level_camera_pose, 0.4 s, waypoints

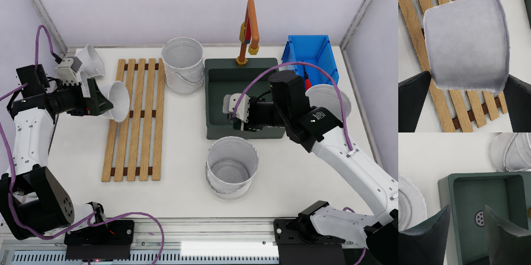R 83 691 435, -78 50 37, 10 -48 87, 36. L -306 744 508, 46 57 68, 88 -37 -29, 76. Camera 943, -1 88 48, 100 1 0
R521673359422550537510452587036 L424686377546557568588463471076

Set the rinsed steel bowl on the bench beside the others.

R524678355428563531521477595037 L409692376530564570592461496036
